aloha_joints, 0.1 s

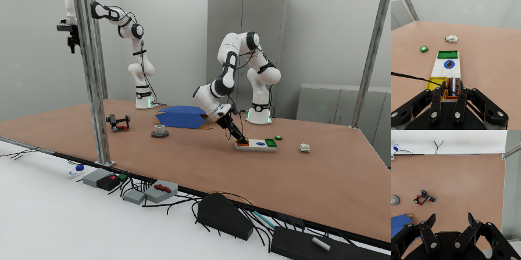R joints 1 3 -6 -85 -3 90 -3, 575 -584 480, 4 -7 -100, -3 -100 7, 89. L joints -32 39 20 -104 28 111 -140, 550 547 58, -23 67 -70, 94 33 0, 44. Camera 1665 804 487, -85 -41 -32, -43 90 0
[-0.566, 0.674, 0.344, -1.814, 0.483, 1.945, -2.438, 0.50, 0.013, 0.055, -0.099, -1.485, -0.055, 1.566, -0.047, 1.00]

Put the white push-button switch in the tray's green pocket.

[-0.577, 0.585, 0.357, -1.847, 0.504, 1.900, -2.410, 0.94, 0.013, 0.055, -0.099, -1.485, -0.055, 1.566, -0.047, 1.00]
